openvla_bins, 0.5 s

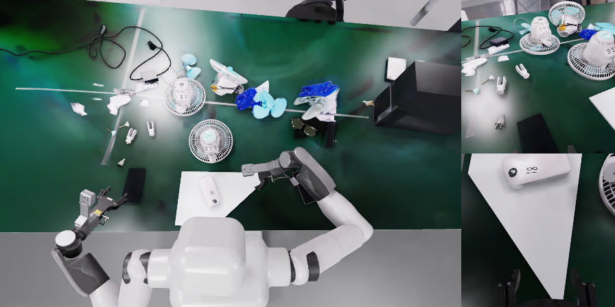R 111 109 1217, -42 34 84, -12 -94 32, 70. L -468 163 1135, 29 -54 79, 93 36 -9, 70. Camera 1299, 1 -31 -95

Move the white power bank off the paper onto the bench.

84 138 135 137 128 55 255 128 128 128 128 128 128 255
